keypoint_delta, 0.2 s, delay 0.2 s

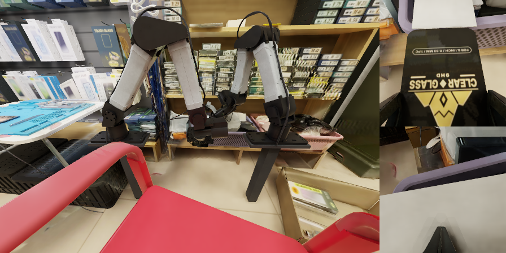R 96 362 668, -72 67 19, 30 5 95, 0. L 53 358 518, 11 65 75, 99 2 -16, 75. Camera 669, 0 50 87, 100 1 0

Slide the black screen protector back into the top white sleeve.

R506513487514516494515518493 L494505503485501504505495501
